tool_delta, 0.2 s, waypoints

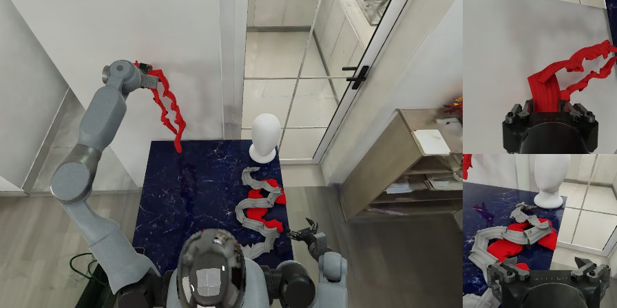R 302 1184 397, -22 59 77, 96 -2 29, 102. L -340 728 871, -1 61 79, -22 77 -60, 40. Camera 1344, 0 84 55, 100 0 0

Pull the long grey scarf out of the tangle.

L495495502502499488460
